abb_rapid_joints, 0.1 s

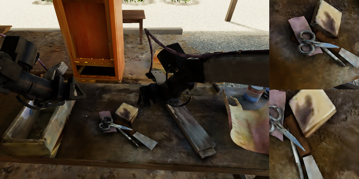R joints 33 98 74 -34 -12 15, 347 -45 155, 33 46 -82, 42 -85 -31, 90. L joints -3 72 61 -46 27 -8, 308 217 208, 45 -48 -76, -17 -88 45, 90. Camera -83 13 558, 78 0 -62, 0 -100 0
T_ROB_R: MoveAbsJ [32.6,98.3,74.4,-33.5,-12.2,14.7], vmax, fine, tool0;
T_ROB_R: g_MoveTo 89.6;
T_ROB_L: MoveAbsJ [-3.3,72.3,60.5,-45.7,26.5,-8.3], vmax, fine, tool0;
T_ROB_L: g_MoveTo 89.6;

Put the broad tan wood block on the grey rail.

T_ROB_R: MoveAbsJ [36.3,118.9,98.0,-42.8,-7.8,-1.7], vmax, fine, tool0;
